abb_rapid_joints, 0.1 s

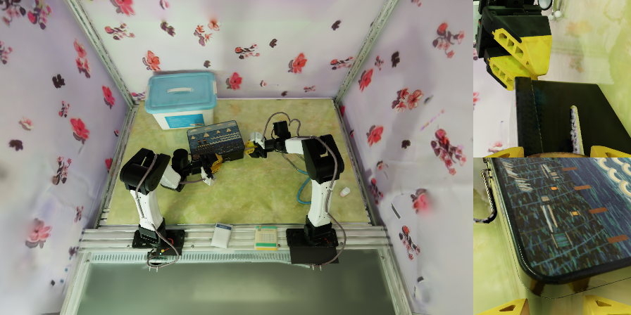R joints 14 118 64 2 -60 -55, 388 -56 65, 9 92 -39, 99 -4 12, 23. L joints -18 110 27 66 50 94, 317 67 73, 35 -92 -20, -24 12 -96, 29. Camera -165 -3 950, 50 -1 -87, -1 -100 0
T_ROB_R: MoveAbsJ [14.2,117.9,64.5,2.2,-60.0,-55.1], vmax, fine, tool0;
T_ROB_R: g_MoveTo 23.1;
T_ROB_L: MoveAbsJ [-18.0,110.1,26.8,65.7,49.8,93.8], vmax, fine, tool0;
T_ROB_L: g_MoveTo 29.2;

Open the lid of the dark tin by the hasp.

T_ROB_R: MoveAbsJ [17.1,118.5,64.2,1.3,-65.9,-55.2], vmax, fine, tool0;
T_ROB_R: g_MoveTo 22.6;
T_ROB_L: MoveAbsJ [-20.5,105.2,29.7,53.7,52.7,97.3], vmax, fine, tool0;
T_ROB_L: g_MoveTo 19.3;
